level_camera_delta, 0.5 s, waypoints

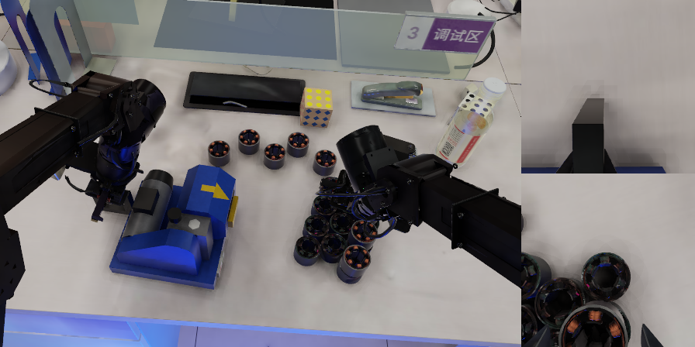R 210 634 392, 20 86 46, 93 -1 -38, 55. L -226 655 412, -32 95 5, 16 0 99, 14. Camera 715, 3 82 58, 100 -4 0

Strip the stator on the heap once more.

R474474548500471500501 L513504495496502493486
